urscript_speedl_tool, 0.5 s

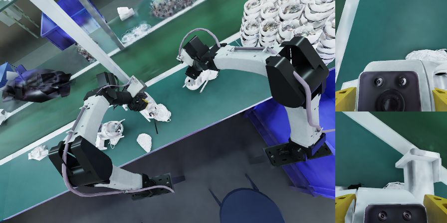R -43 605 489, -30 77 57, 58 -32 75, 69. L -310 575 334, 33 86 40, 61 13 -78, 69. Camera 719, -27 89 37, 96 29 0

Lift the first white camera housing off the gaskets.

speedl(in_tool([0.035, -0.057, 0.009, 0.47, 0.25, -0.50]), a=5) # right
rq_move(178) # right
speedl(in_tool([-0.080, -0.070, -0.036, 0.15, 0.09, -0.15]), a=5) # left
rq_move(179) # left
